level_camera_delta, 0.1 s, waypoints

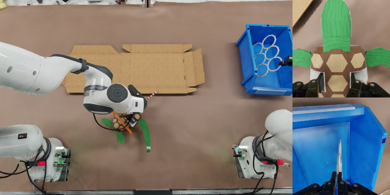R 698 857 515, -32 87 39, -92 -37 8, 4. L -99 957 259, 0 100 0, 68 0 -73, 47. Camera 1036, 0 93 36, 100 0 0

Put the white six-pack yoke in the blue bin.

R491523506505499508496 L500500500500499500460
